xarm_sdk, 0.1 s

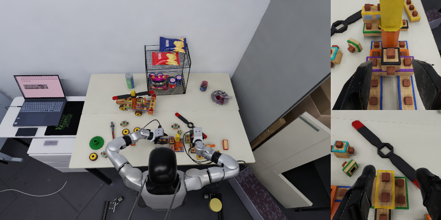R 317 -206 125, 83 -2 -56, 4 -100 9, 44. L 281 -20 117, 2 -86 -51, -100 -2 -1, 45. Camera -157 8 1169, 53 -2 -85, -1 -100 2
right.set_servo_cartesian([317.2, -206.1, 124.9, 171.1, -55.3, 9.4])
right.set_gripper_position(452)
left.set_servo_cartesian([280.5, -19.5, 117.4, -179.0, -59.5, -89.9])
left.set_gripper_position(459)

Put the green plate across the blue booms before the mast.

right.set_servo_cartesian([308.9, -203.3, 111.5, 176.2, -50.7, 4.2])
right.set_gripper_position(464)
left.set_servo_cartesian([280.6, -19.5, 117.3, -178.8, -59.5, -90.1])
left.set_gripper_position(462)
